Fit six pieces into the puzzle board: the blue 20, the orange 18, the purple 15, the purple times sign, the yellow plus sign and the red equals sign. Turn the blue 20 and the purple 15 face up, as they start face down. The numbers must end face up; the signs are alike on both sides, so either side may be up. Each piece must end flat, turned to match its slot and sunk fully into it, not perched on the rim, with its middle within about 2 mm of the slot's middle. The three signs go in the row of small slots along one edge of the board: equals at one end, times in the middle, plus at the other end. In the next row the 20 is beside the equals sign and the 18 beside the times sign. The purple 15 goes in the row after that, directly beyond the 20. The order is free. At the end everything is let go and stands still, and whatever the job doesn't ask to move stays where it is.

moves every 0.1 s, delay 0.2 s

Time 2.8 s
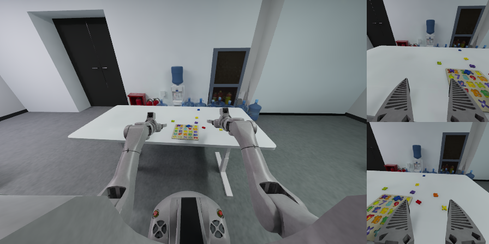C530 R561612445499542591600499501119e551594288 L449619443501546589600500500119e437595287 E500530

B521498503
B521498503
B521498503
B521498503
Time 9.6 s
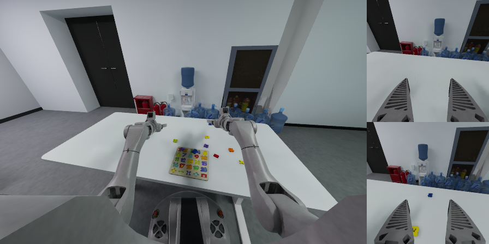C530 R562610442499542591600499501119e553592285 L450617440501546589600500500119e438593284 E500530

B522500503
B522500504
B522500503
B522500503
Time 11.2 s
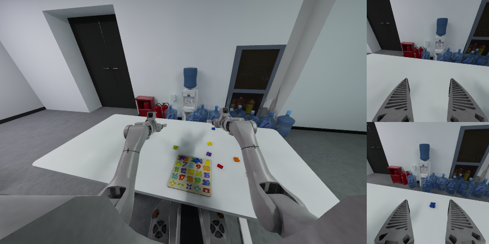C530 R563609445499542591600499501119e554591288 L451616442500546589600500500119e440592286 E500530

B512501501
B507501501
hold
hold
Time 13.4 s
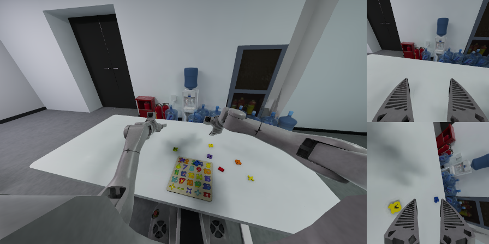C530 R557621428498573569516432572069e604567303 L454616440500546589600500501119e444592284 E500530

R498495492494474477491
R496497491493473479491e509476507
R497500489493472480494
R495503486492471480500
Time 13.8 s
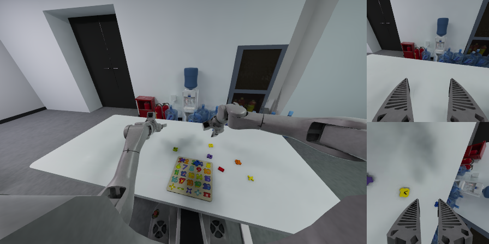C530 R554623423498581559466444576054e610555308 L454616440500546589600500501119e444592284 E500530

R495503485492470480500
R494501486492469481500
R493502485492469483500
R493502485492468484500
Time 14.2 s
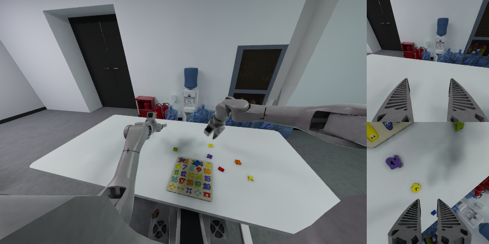C530 R552626416499588548424468557052e610547311 L454616440500546589600500501119e444592284 E500530

R493502484492468485500e489474515
R492501484492467486500e485474517
R490496486492467488500
R491500484492466488500
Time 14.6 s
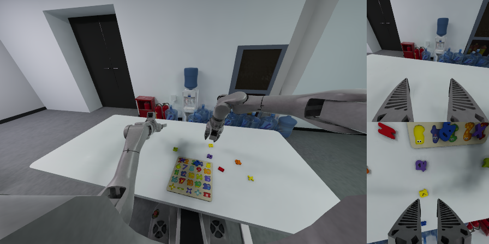C530 R550628408499593536402492519052e606539317 L454616440500546589600500501119e444592284 E500530

R492502482491466489500
R492502480491466490500
R492502480491465491500
R492504478491465492500
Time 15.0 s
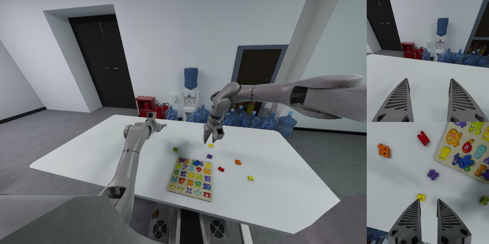C530 R547629402499597525405506471052e597533323 L454616440500546589600500501119e444592284 E500530

R490503477490467494500
R489502478490468495500e482477507
R490502479491470496500e489470505
R489499483493469497500e492468504
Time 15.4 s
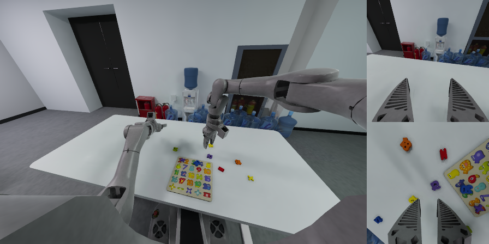C530 R546632393500599512427508432052e588528327 L454616440500546589600500501119e444592284 E500530

R488497487494471499500e494473502
R488498490495477500500
R491501494497483500500
R493505494498487500500
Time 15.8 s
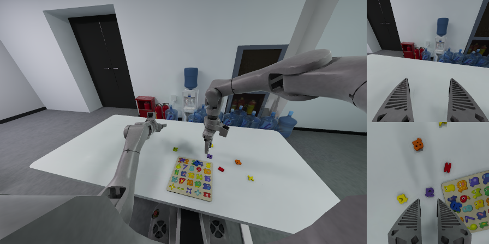C530 R543633387500600502457502410052e585520328 L454616440500546589600500501119e444592284 E500530

R495507496499492500500
R496508498499497500500
R498506498
R500504498
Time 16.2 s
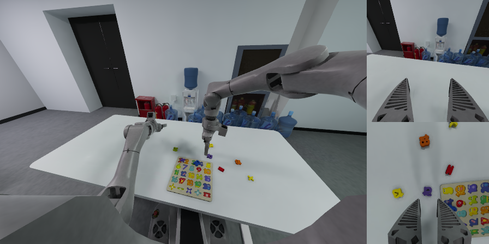C530 R541635386500600500467500405052e585519328 L454616440500546589600500501119e444592284 E500530

R500503499
R500502499
R500502499
hold
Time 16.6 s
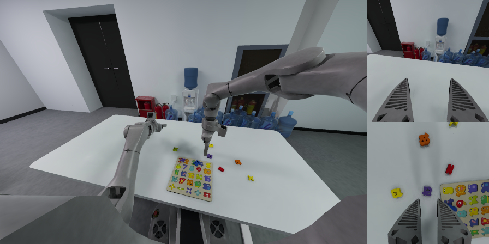C530 R541636386500600500468500405052e584520328 L454616440500546589600500501119e444592284 E500530

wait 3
R505504500
R509508500500501500500
R511512499
R510513500500502501500
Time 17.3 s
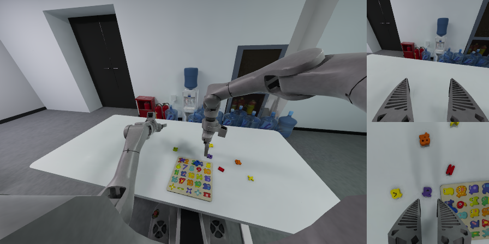C530 R543638386500600500468500405052e585521328 L454616440500546589600500501119e444592284 E500530

R508512500
R507511501
R504508501
R503505501
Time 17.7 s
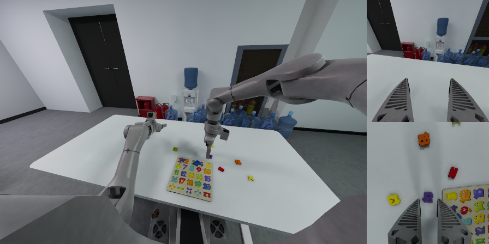C530 R546642386500600499466499406052e586523327 L454616440500546589600500501119e444592284 E500530

R502502501
R502501501
R502501501
hold
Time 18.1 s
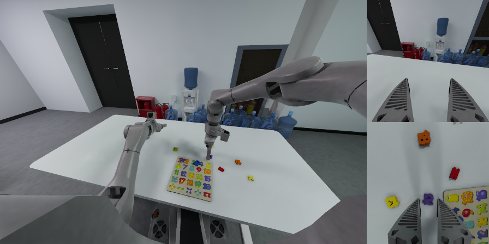C530 R546644386500600500466499406052e587524327 L454616440500546589600500501119e444592284 E500530

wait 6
R500500500500500500495
R499500500500500500495
R500500500500500500491
R500499500500500500491
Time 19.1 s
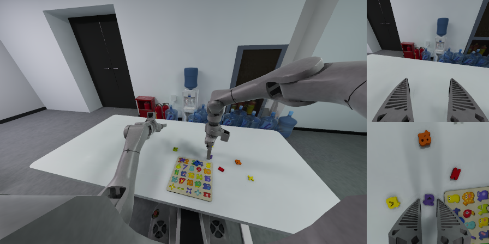C530 R546644386500600500466500406046e587524327 L454616440500546589600500501119e444592284 E500530

R499499500500500500491
R500499500500500500491
R500499500500500500491
R500500500500500500492
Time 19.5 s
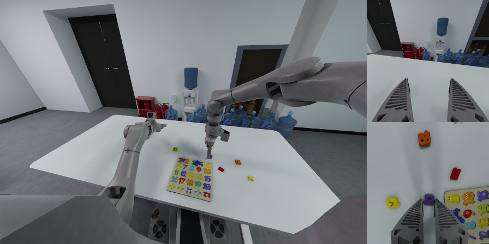C530 R546644386500600500466500406032e587524327 L454616440500546589600500501119e444592284 E500530

R500500500500500500495
R500500500500500500495
R500493499500500500506 L501498497499501500495
R500487499 L501496494499502499495
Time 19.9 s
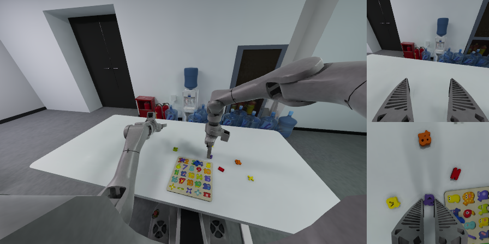C530 R546644386500600500466500406032e587524327 L454616440500546589600500501119e443591284 E500530

R497477494500505503500 L506499487496504497491
R492470490500511507500 L510506480493507496491
R486472488499517513500 L516510472491510495491
R482478485498522517500 L518512467491512494491
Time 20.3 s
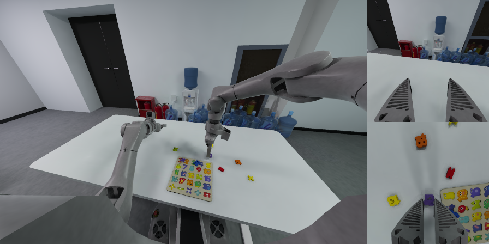C530 R544636383495600500460498408032e592521326 L457616436507551586600496495105e440591284 E500530

R482485482495525518500 L522513462490514492491
R482489479493525519500 L523514458489515492491
R482490480491524519500 L524510456490516491491
R481490482490524519500e532512477 L523507455491516490491
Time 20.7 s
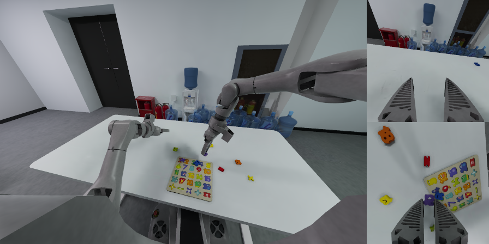C530 R534628376469595500436479426032e605523320 L467621421529560575596483476090e432589282 E500530

R481488483488523519500 L522504454492516490491
R483486484487522519500 L522502453492516490491
R484485484486521519500 L521498453493515489491
R485484484485520519500 L519497453494515489491
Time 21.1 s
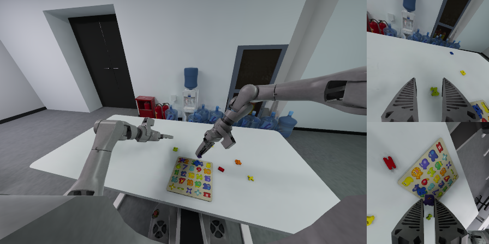C530 R524623368443582498427448456032e616528311 L479621403555560558583464457074e421586278 E500530

R487484483483519519500 L519493452495515488491
R489484482481518519500 L518489452496515487491
R490481481479516520500 L517485453497514486491e473483485
R491480481479515520500 L516483453497514486491e475482485
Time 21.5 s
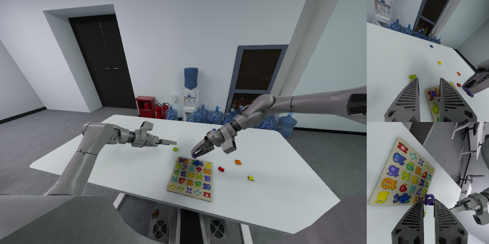C530 R517614361422563499438422491031e624533302 L489617383577551539564447444059e411581273 E500530

R494480480478513519500 L511483454498513486494
R495479479477511519500 L512478454499513485500
R498479480476509518500 L510477457499512484500
R500480480477507518500 L509476460499511484500e486487490
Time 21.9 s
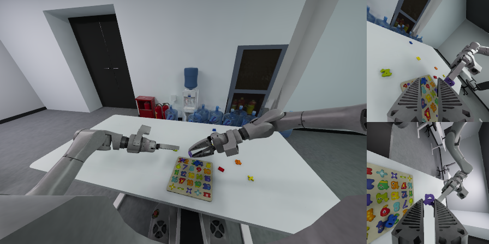C530 R513605354407538499463411527031e628539295 L496608364592533521538435435049e403575268 E500530

R501481482479505516500e500517492 L507478465500509486500e487486491
R501483483481503515500 L503481470500507489500
R501486484484502513500 L505482473500506489500
R500488486485501511500 L506483476500505490500
